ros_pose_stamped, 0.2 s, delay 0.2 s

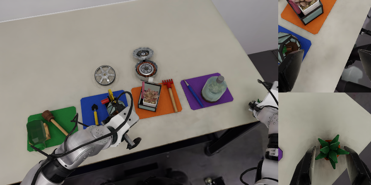R 287 -446 23, 46 -44 -77, -70 -71 -1, 46. L 273 46 105, 32 -54 -78, -88 -47 -4, 82. Camera 68 60 712, 47 -10 -88, -20 -98 0
right_pose: {position: {x: 0.2867, y: -0.4458, z: 0.0232}, orientation: {x: 0.869, y: -0.358, z: 0.317, w: 0.125}}
right_gripper: {position: 0.0465}
left_pose: {position: {x: 0.2728, y: 0.0464, z: 0.1054}, orientation: {x: 0.806, y: -0.491, z: 0.293, w: 0.154}}
left_gripper: {position: 0.0824}

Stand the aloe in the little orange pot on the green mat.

right_pose: {position: {x: 0.2901, y: -0.4478, z: 0.0186}, orientation: {x: 0.871, y: -0.353, z: 0.318, w: 0.128}}
right_gripper: {position: 0.0009}
left_pose: {position: {x: 0.2728, y: 0.0464, z: 0.1054}, orientation: {x: 0.806, y: -0.491, z: 0.292, w: 0.155}}
left_gripper: {position: 0.0828}
